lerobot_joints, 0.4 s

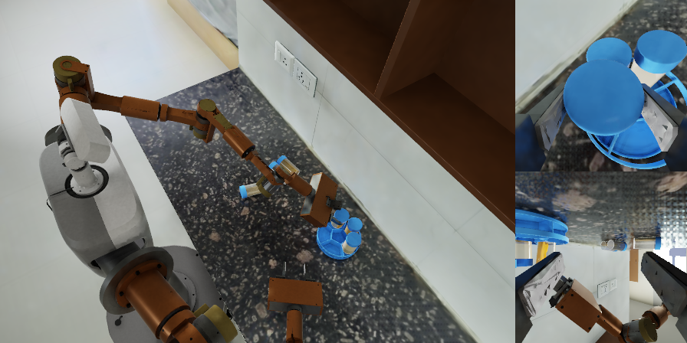R joints 90 -100 -51 -114 70 86 112, 362 -308 82, 56 73 -40, -80 61 -1, 58. L joints 5 109 -8 -48 -40 44 -44, 586 -248 115, 52 -54 -66, -77 -63 -10, 47. Camera 73 -543 1185, 29 46 -84, 85 -52 0
{"right_j1.pos": 89.8, "right_j2.pos": -99.7, "right_j3.pos": -51.0, "right_j4.pos": -114.4, "right_j5.pos": 70.4, "right_j6.pos": 85.8, "right_j7.pos": 111.8, "right_grip.pos": 69, "left_j1.pos": 4.9, "left_j2.pos": 109.1, "left_j3.pos": -8.2, "left_j4.pos": -47.6, "left_j5.pos": -40.1, "left_j6.pos": 43.6, "left_j7.pos": -44.3, "left_grip.pos": 55}

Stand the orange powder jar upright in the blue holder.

{"right_j1.pos": 89.8, "right_j2.pos": -99.7, "right_j3.pos": -51.0, "right_j4.pos": -114.4, "right_j5.pos": 70.4, "right_j6.pos": 85.8, "right_j7.pos": 111.8, "right_grip.pos": 67, "left_j1.pos": 5.6, "left_j2.pos": 105.9, "left_j3.pos": -6.0, "left_j4.pos": -49.8, "left_j5.pos": -42.3, "left_j6.pos": 38.4, "left_j7.pos": -47.9, "left_grip.pos": 1}
